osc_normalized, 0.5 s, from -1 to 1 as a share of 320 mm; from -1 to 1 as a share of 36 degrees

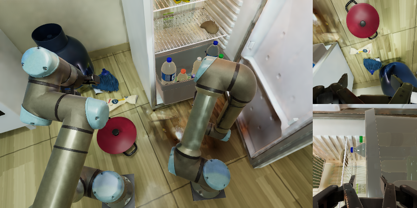R 556 -303 342, 96 -27 -2, -2 0 -100, 53. L 371 284 603, 48 0 -88, -1 100 0, 87. Camera -127 22 1187, 53 -3 -85, -10 -99 -2

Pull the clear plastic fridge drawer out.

[-0.010, -0.001, -0.010, 0.000, 0.000, 0.000, -0.19, 0.000, 0.000, 0.000, 0.000, 0.000, 0.000, -0.99]
